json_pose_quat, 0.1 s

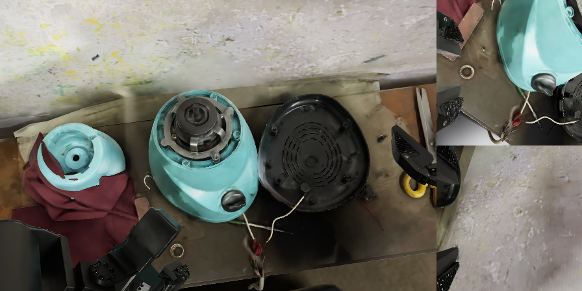R 379 -336 194, 93 26 -25, 28 -96 2, 82. L 247 117 82, 25 -34 -91, -81 -58 0, 42. Camera 163 42 806, 34 -7 -94, -21 -98 0
{"right": {"position": [0.379, -0.336, 0.194], "rotation": [0.076, -0.782, -0.118, -0.607], "gripper": 0.082}, "left": {"position": [0.247, 0.117, 0.082], "rotation": [0.098, 0.867, -0.447, 0.195], "gripper": 0.042}}

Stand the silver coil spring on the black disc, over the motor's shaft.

{"left": {"position": [0.243, 0.120, 0.077], "rotation": [0.097, 0.867, -0.449, 0.194], "gripper": 0.043}}
